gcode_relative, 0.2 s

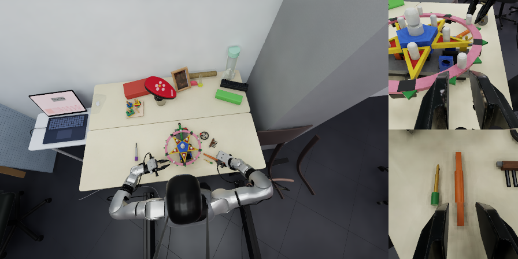R 226 -181 41, 39 60 -70, 86 -51 4, 27. L 217 110 100, 24 -93 -26, -97 -25 0, 19. Camera 45 -41 994, 38 -2 -93, -9 -100 -2

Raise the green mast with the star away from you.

T1 G91 G1 X1.9 Y2.0 Z-5.7 A0.0 B0.0 C0.0 S26.5
T2 G91 G1 X0.0 Y0.0 Z0.0 A0.0 B0.0 C0.0 S17.9
